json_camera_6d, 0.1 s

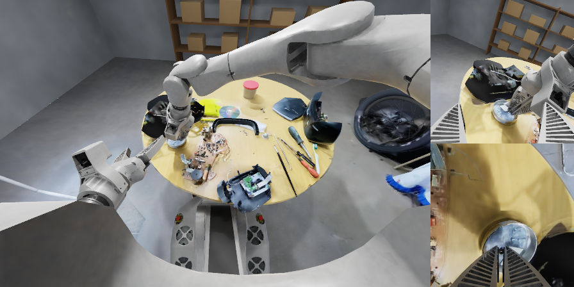R -163 -27 728, -20 43 88, -95 -31 -6, 7. L -229 5 515, 1 -47 88, 94 -30 -17, 119. Base. Head 0 50. Camera 572, 0 -64 -76
{"right": {"position": [-0.163, -0.027, 0.728], "rotation": [-0.248, 0.849, -0.467, -0.949, -0.310, -0.061], "gripper": 0.007}, "left": {"position": [-0.229, 0.005, 0.515], "rotation": [-0.350, -0.831, -0.433, 0.937, -0.305, -0.173], "gripper": 0.119}, "base": [0.000, 0.000, 0.000], "head": [0.000, 0.873]}

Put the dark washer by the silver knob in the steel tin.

{"right": {"position": [-0.163, -0.027, 0.728], "rotation": [-0.248, 0.848, -0.468, -0.949, -0.310, -0.060], "gripper": 0.022}, "left": {"position": [-0.229, 0.005, 0.515], "rotation": [-0.350, -0.831, -0.432, 0.937, -0.305, -0.173], "gripper": 0.119}, "base": [0.000, 0.000, 0.000], "head": [0.000, 0.871]}
